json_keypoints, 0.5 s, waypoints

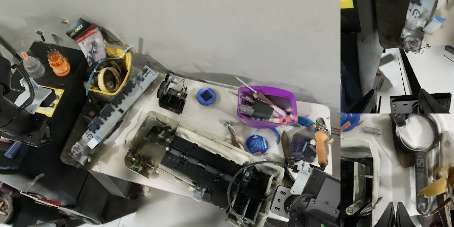R 255 -294 113, 47 -11 -88, -13 -99 6, 5. L 216 329 221, 10 -6 -99, -1 -100 6, 41. Camera 57 -33 816, 44 12 -89, 25 -97 0
{"right": {"points": [199.3, -281.2, 218.2, 256.9, -282.1, 112.2, 253.7, -306.8, 113.6]}, "left": {"points": [203.6, 335.7, 340.7, 215.5, 298.7, 223.2, 216.0, 359.3, 219.8]}}

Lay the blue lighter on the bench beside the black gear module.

{"right": {"points": [172.2, -298.6, 185.3, 234.9, -298.3, 82.3, 232.4, -322.7, 83.6]}, "left": {"points": [181.2, 372.5, 360.1, 197.9, 341.3, 241.5, 201.1, 401.2, 241.4]}}
